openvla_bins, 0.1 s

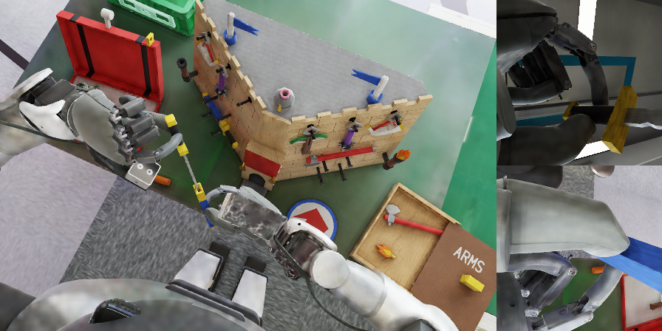R -72 74 662, -94 33 -9, -29 -64 71, 19, tips 97 102 120, 79 145 118, 44 105 59, 26 112 67, 5 111 69. L -103 -45 537, 93 -36 12, -35 -66 66, 11, tips 46 -112 134, 37 -143 127, 12 -108 69, -7 -113 76, -29 -111 74. Camera 974, 0 -24 -97

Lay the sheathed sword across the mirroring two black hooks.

128 128 128 128 128 128 0 128 128 128 128 128 128 128 128 128 128 128 128 128 128 128 128 129 129 128 128 128 0 128 128 128 128 128 128 128 128 128 128 128 128 128 128 128
